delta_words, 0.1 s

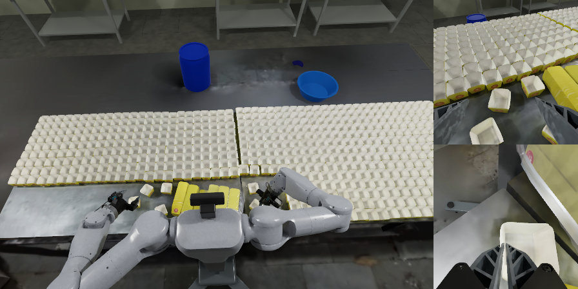R 215 1254 395, -40 86 -33, -76 -10 64, 1. L -462 1119 428, 26 58 77, 94 3 -33, 83. Camera 1304, -2 84 55, 100 2 0

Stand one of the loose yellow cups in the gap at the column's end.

R right 2 up 39 away 6 tipaway 1 close 1
